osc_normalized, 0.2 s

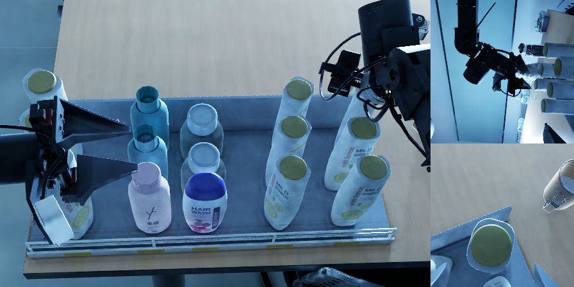R 502 -276 227, 56 -23 -80, -36 -93 2, 62. L 329 83 326, 8 -100 2, 0 -2 -100, 84. Camera 5 1 872, 52 -4 -85, -1 -100 4

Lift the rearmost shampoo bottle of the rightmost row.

[0.017, -0.008, -0.010, 0.002, -0.007, -0.024, -0.46, 0.000, 0.000, 0.000, 0.000, 0.000, 0.000, -0.99]
